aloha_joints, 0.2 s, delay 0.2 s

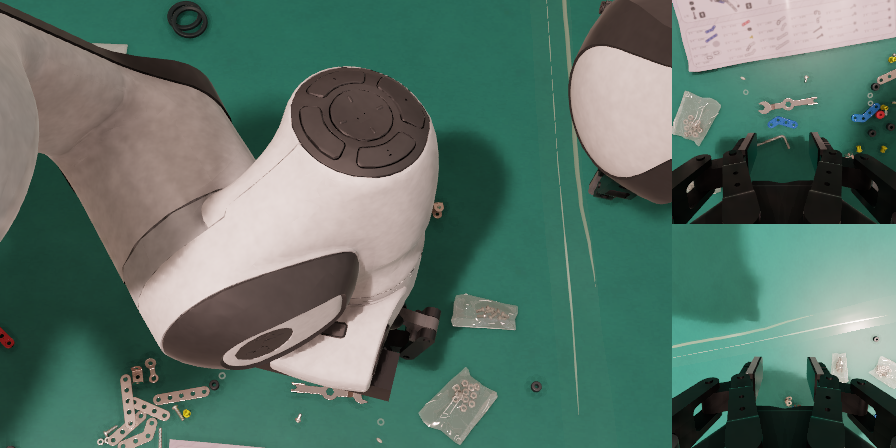R joints -21 -4 -10 -149 -1 145 76, 411 -231 148, 0 0 -100, -98 19 0, 40. L joints 4 16 -6 -139 1 153 90, 274 -27 65, -3 1 -100, 20 98 1, 47. Camera 51 -30 764, 42 2 -90, 5 -100 0
[0.073, 0.274, -0.109, -2.423, 0.024, 2.666, 1.579, 0.55, -0.370, -0.069, -0.183, -2.603, -0.018, 2.531, 1.327, 0.47]

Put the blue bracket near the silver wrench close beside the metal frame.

[0.052, 0.337, -0.090, -2.445, 0.078, 2.780, 1.551, 0.55, -0.370, -0.069, -0.183, -2.603, -0.018, 2.531, 1.327, 0.47]
